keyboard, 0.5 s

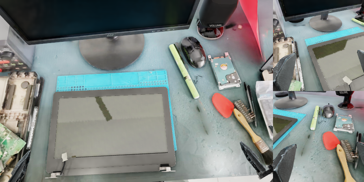R 299 524 84, -42 26 87, 90 3 43, 82. L -264 448 46, 31 27 91, 95 -3 -31, 82. Camera 639, 0 93 37, 100 0 0

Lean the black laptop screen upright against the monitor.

R> a28 f10 w10 k11 q10 l8 x74 L> a1 f24 w11 k6 e3 j7 x77
